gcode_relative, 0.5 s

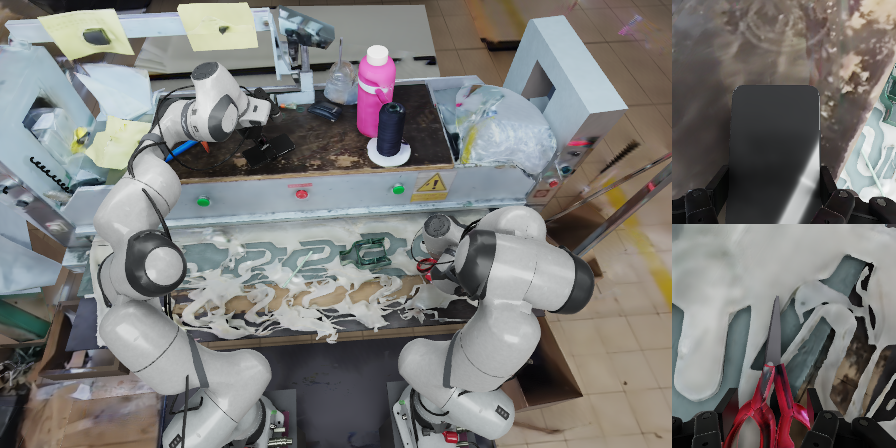R 449 -394 100, 16 -30 -94, -88 -48 0, 60. L 718 161 405, 15 -28 -95, -88 -47 0, 74. Camera -133 4 1296, 53 -3 -84, -7 -100 -1

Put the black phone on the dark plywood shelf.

T1 G91 G1 X0.0 Y0.0 Z0.0 A0.0 B0.0 C0.0 S60.4
T2 G91 G1 X6.4 Y-0.9 Z-15.8 A-0.3 B0.2 C0.5 S33.6
